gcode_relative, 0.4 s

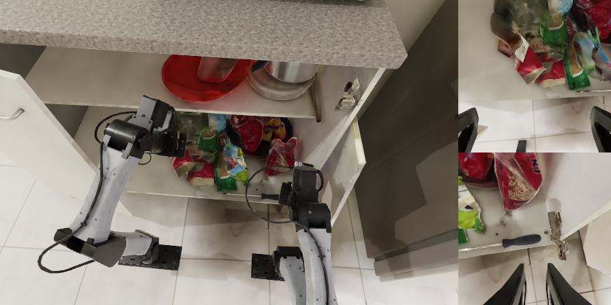R 216 -237 240, 60 -8 -80, -12 -99 1, 20. L 274 172 361, 50 -3 -87, -2 -100 2, 98. Camera -129 -43 1022, 51 3 -86, 9 -100 2

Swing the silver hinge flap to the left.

T1 G91 G1 X-12.4 Y-13.2 Z-19.9 A-0.2 B-2.7 C-1.8 S0.0
